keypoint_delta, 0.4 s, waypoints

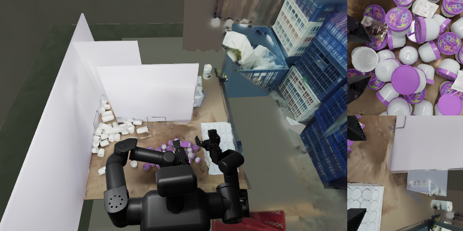R 213 1193 599, -15 57 81, 98 0 19, 108. L 46 1338 426, 0 100 7, 96 -2 28, 60. Camera 1417, 0 85 53, 100 0 0

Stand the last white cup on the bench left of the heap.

L499513500496500498504499500
